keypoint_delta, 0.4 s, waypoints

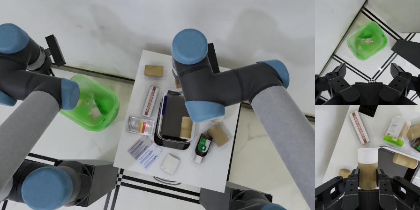R 84 831 240, 6 100 3, 18 2 -98, 27. L -359 918 288, 0 100 0, 40 0 -91, 85. Camera 1003, 0 98 19, 100 0 0

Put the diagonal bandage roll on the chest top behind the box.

R516632578504500472494499526 L500500500
